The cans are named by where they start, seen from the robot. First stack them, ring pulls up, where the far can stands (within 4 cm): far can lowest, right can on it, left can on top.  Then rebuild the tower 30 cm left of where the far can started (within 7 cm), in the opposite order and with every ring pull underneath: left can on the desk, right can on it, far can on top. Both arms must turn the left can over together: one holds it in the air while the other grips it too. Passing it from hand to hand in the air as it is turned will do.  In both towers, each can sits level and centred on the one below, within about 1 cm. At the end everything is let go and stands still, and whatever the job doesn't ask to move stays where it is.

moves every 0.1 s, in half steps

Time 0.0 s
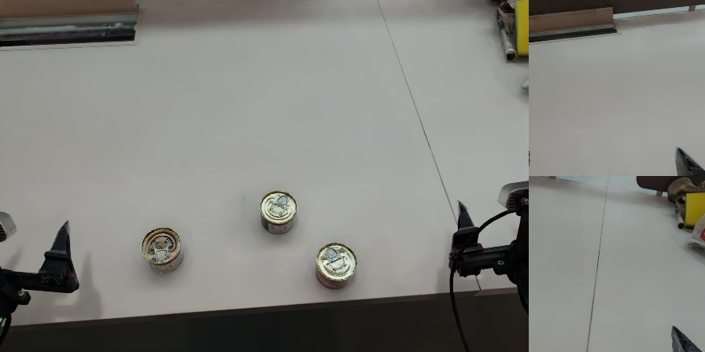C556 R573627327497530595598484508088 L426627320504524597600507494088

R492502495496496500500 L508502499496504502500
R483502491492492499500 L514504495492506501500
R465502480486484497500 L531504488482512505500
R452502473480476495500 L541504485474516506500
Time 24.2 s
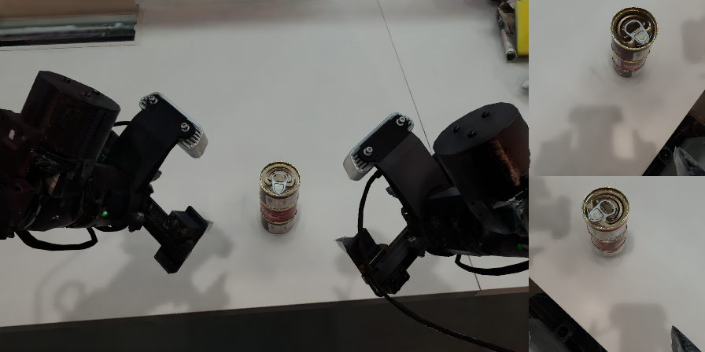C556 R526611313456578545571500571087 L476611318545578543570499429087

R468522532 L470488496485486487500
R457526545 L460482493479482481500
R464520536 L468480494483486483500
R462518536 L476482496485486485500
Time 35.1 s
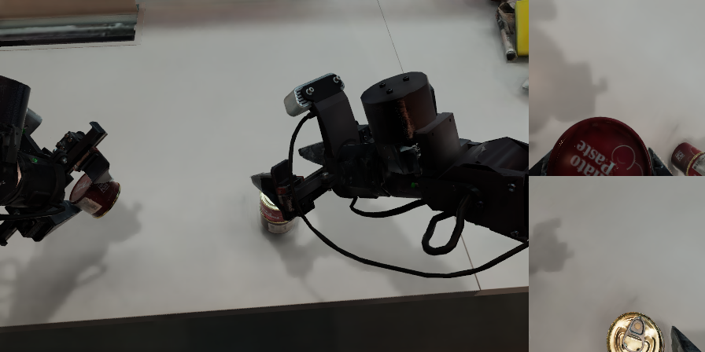C556 R503616333431558543568530567087 L445627330523587543571455554052

R551536461505496452500 L474532468515512545490
R551532463505496454500 L474530470515512545490
R551530463505498456500 L472528468515512545490
R538522472504498466500 L472528470513510543490
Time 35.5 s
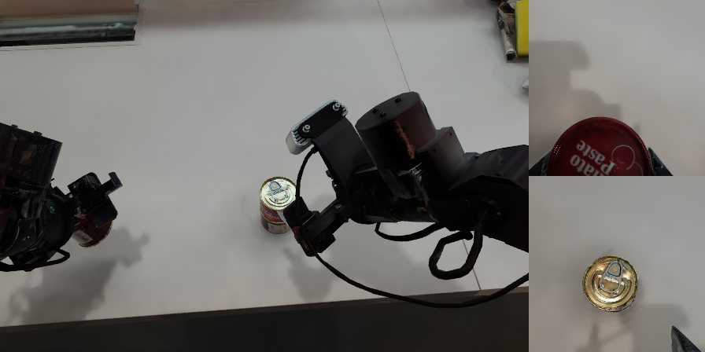C556 R512622326450575544571506570087 L441633322502587550587474542052

R525516482502498476500 L474524474513508539490
R517510489501498486500 L477518482510506531490
R508504495501500492500 L481512489510504527490
R506500496 L483510489508502525490
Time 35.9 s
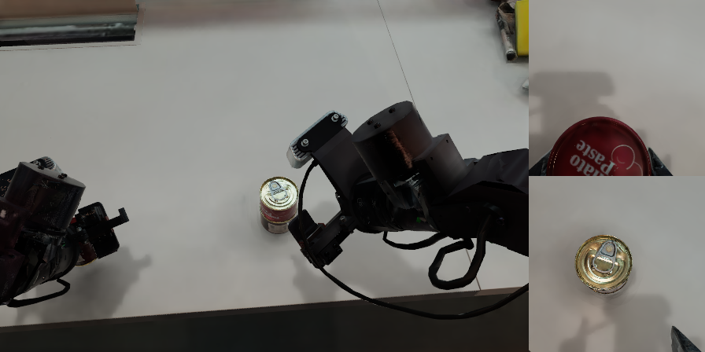C556 R515623324455578544571500571087 L438637318491584554592486537052

R504500496 L483510489509502521490
L483508491507500518490
L482508493507500518490
L482508493507500518490
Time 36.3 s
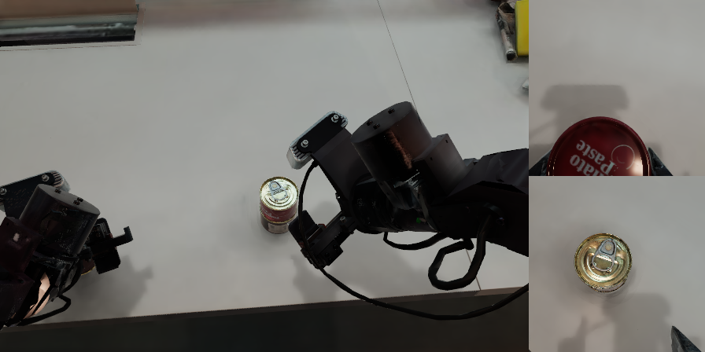C556 R515624324456578544571500570087 L437639316484580557594495533052

L483508491507500517490
L484504495507500515490
L488500499505498510490
L490498501503498508490
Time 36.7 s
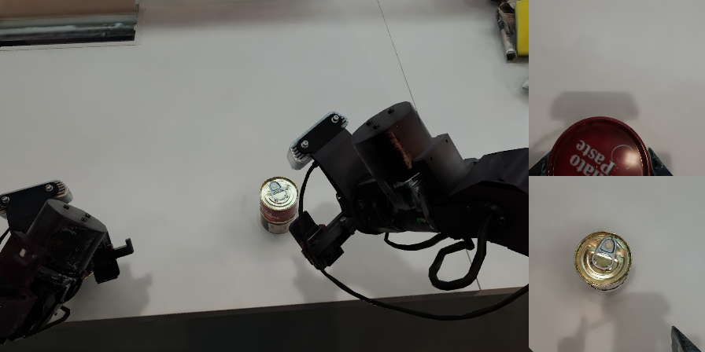C556 R515624324457579544571499570087 L436640315481578559595499531052

L490498501504498506490
L490498501504496506490
L490498503502496506490
L488500501502496504490
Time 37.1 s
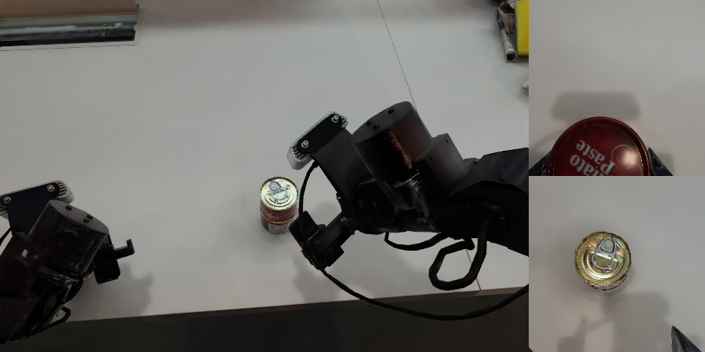C556 R515624324457579544571499570087 L436640315481578559595500531052

L490498501
L492498501
L492500501
L492500501
L492500501
L492500501
L492500501
L494500502
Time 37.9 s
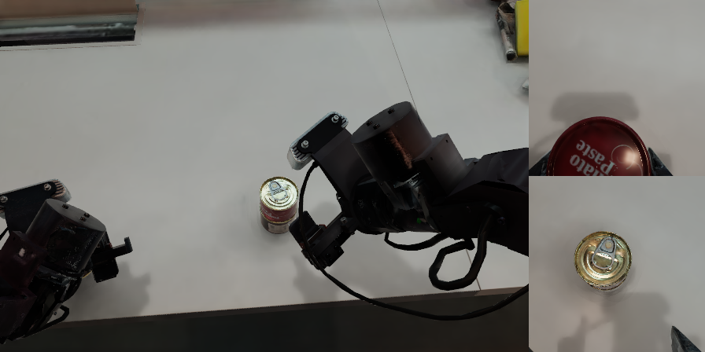C556 R515624324457579544571499570087 L436640315480578559595499532052

L494500500
L494500500
L494500500
R491510509 L489504511
R483518517 L484506523
R468532532 L483510539
R459536541 L485512547
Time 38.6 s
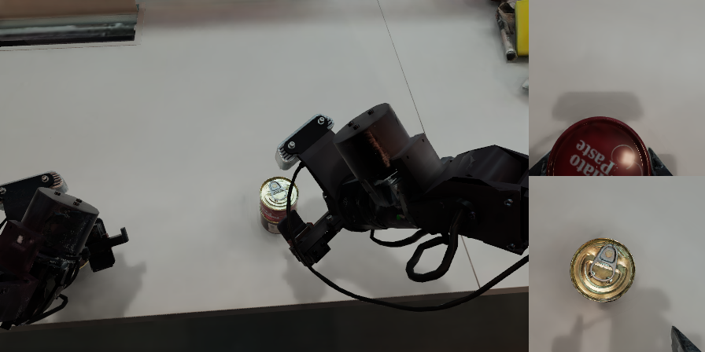C556 R511628327458580543571499571087 L433641319478578559594501534052

R459536541 L487510545
R466530534 L491508540
R472524526 L496506534
R478522523 L496502530
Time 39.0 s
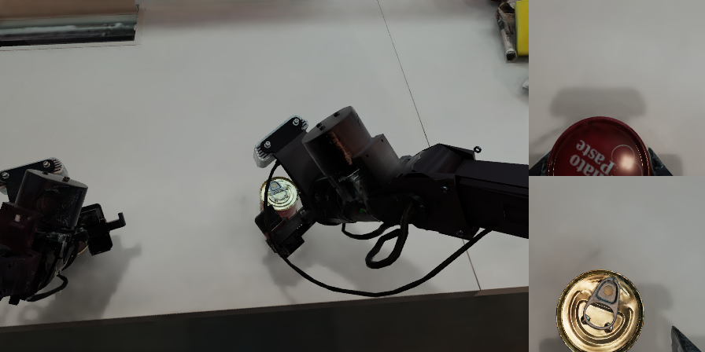C556 R506634332458579544571499570087 L431644325478578558594502534052

R481518519 L498500524
R485512513 L499500518
R489510509 L499504514
R491510509 L499508512
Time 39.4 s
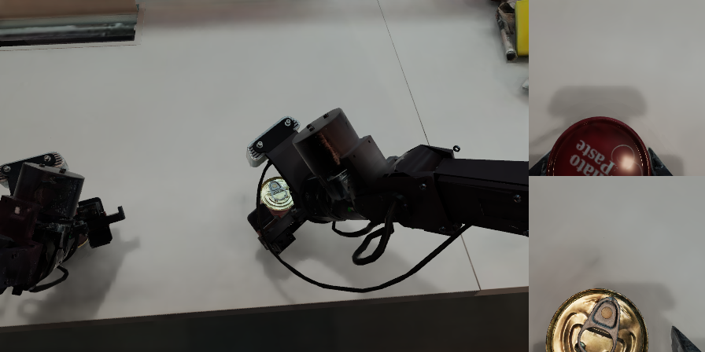C556 R504638335458579544571499570087 L430645328478578559594501533052

R489510507 L501512512
R491508507 L499514508
R494506506 L500512504
R494504504 L502510504
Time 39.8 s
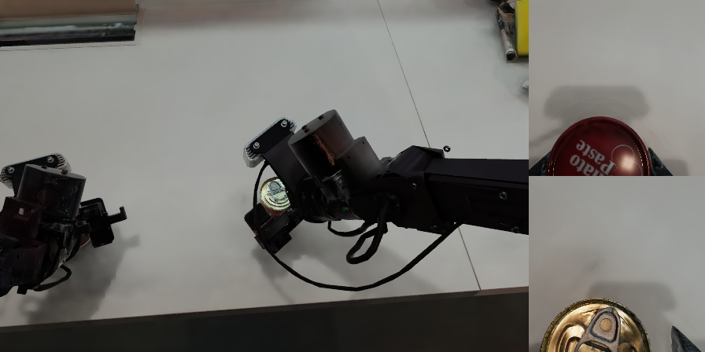C556 R503639336458579544571499570087 L430647329478578559594501533052

R496502502 L502506502
hold
hold
hold
hold
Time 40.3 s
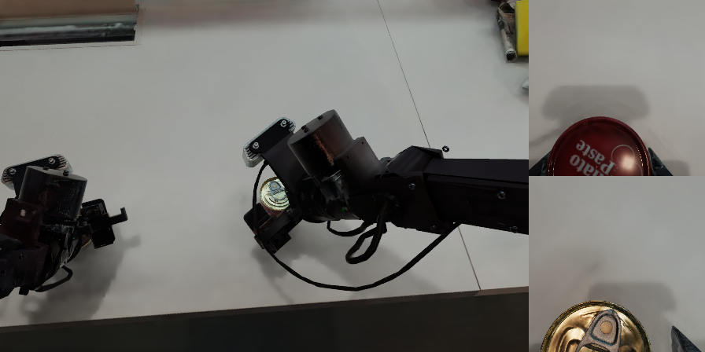C556 R503639336457579544571499570087 L430648329478578559594501533052

hold
hold
hold
hold
L500502502
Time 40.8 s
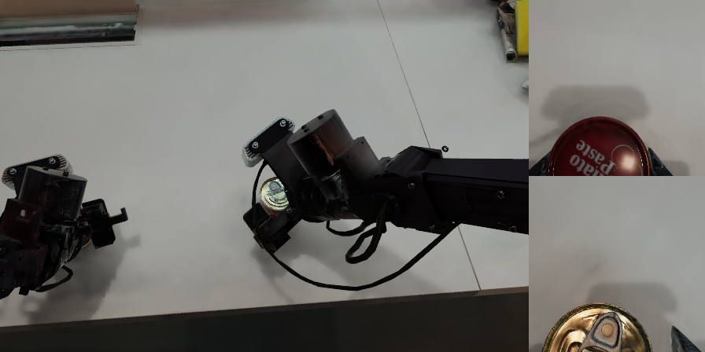C556 R502639336457578544571499571087 L430648330479578559594501533052

L498504502
R500500500500500500460 L498504500500500502514
R500502500500500500460 L500502500500500502514
R500502500500500500467 L500502500500500502509
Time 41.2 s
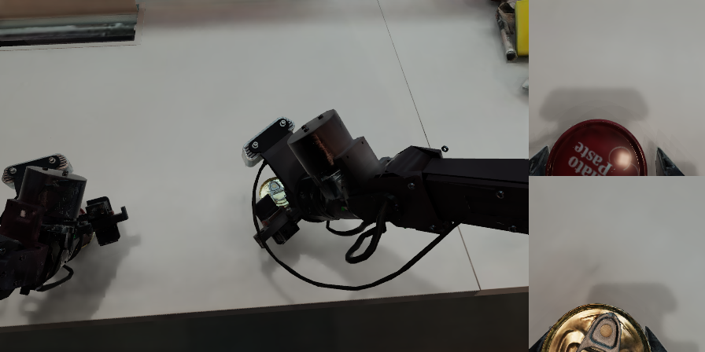C556 R502639336457578544571499571053 L430648330479577560595500533064

R500500500500500500486 L498504496
R500502500500500500489 L498504496
R500502500500500500489 L498504496
R500500500500500500489 L498504496
R502484498 L501492486498500502524
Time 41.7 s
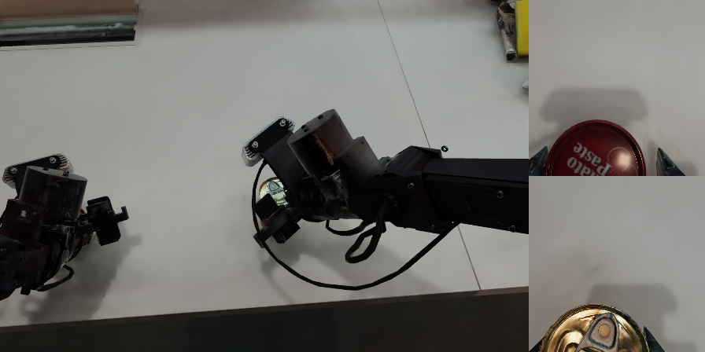C556 R502639336457578544571499571052 L430647330479577561595500532069

R502470498 L504478476498500502524
R488446505497500514490 L510454465494498494513
R473430514498502528490 L517434459491494485500
R463436520495502538490 L518440475488490473500
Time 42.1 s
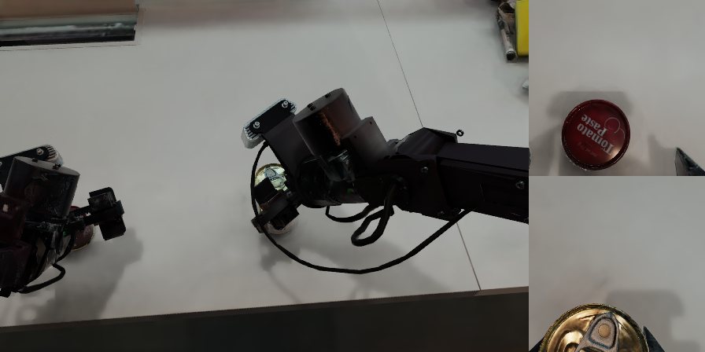C556 R500631337450575543571507571052 L433637326483578560594495534087

R456446523495504544490 L517460491482488465500
R452450525495504548490 L516470503481488459500
R450452525497504548490 L520468507483490459500
R452454523495502548490 L519468509483490459500
